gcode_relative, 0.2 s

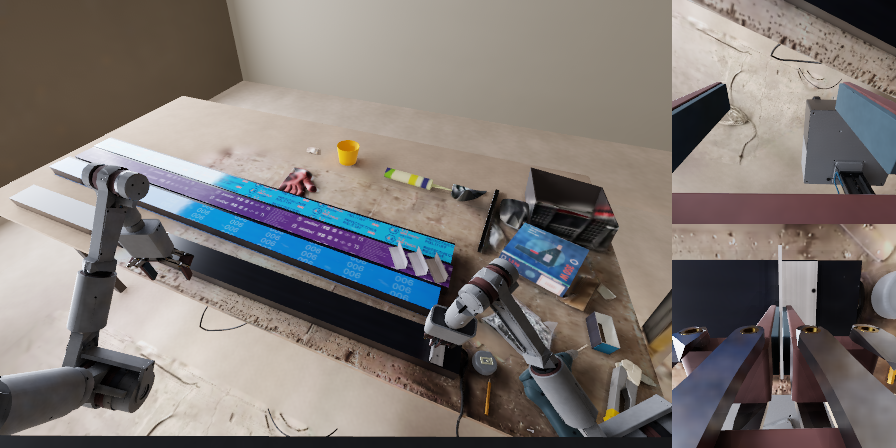R 422 -248 76, 19 -8 -98, -37 -93 1, 2. L 533 410 192, 4 1 -100, 1 -100 -1, 78. Base. Camera 114 1 803, 71 0 -71, 0 -100 0

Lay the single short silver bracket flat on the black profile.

T1 G91 G1 X0.8 Y-0.5 Z-3.4 A0.1 B-0.1 C-0.1 S15.3
